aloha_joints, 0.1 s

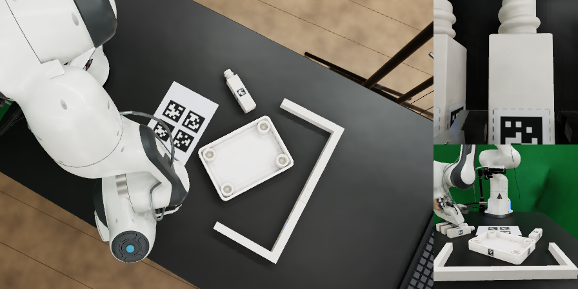R joints -22 23 -16 -142 17 144 42, 291 -240 33, -26 28 -93, 78 63 -3, 35. Camera 479 -200 1058, -7 16 -98, 91 42 1
[-0.382, 0.409, -0.273, -2.483, 0.291, 2.515, 0.727, 0.44]

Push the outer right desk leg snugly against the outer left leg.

[-0.335, 0.283, -0.277, -2.502, 0.266, 2.421, 0.806, 0.35]
